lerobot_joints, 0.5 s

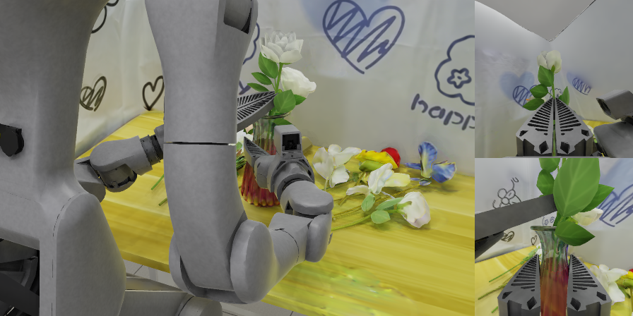R joints -96 -10 2 -96 7 15 35, 497 -97 142, 81 57 -9, 58 -82 0, 74. L joints 78 12 30 -76 3 -47 -12, 466 -121 256, 62 -72 30, -69 -69 -23, 0. Camera -601 -542 744, 80 37 -48, 42 -91 0
{"right_j1.pos": -96.2, "right_j2.pos": -10.0, "right_j3.pos": 1.9, "right_j4.pos": -96.5, "right_j5.pos": 7.4, "right_j6.pos": 15.2, "right_j7.pos": 35.0, "right_grip.pos": 62, "left_j1.pos": 77.9, "left_j2.pos": 12.3, "left_j3.pos": 30.5, "left_j4.pos": -76.2, "left_j5.pos": 3.3, "left_j6.pos": -47.1, "left_j7.pos": -12.0, "left_grip.pos": 0}

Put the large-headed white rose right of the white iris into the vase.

{"right_j1.pos": -96.2, "right_j2.pos": -10.0, "right_j3.pos": 1.9, "right_j4.pos": -96.5, "right_j5.pos": 7.4, "right_j6.pos": 15.2, "right_j7.pos": 35.0, "right_grip.pos": 57, "left_j1.pos": 76.2, "left_j2.pos": 11.6, "left_j3.pos": 30.9, "left_j4.pos": -71.7, "left_j5.pos": 3.7, "left_j6.pos": -50.1, "left_j7.pos": -11.8, "left_grip.pos": 0}
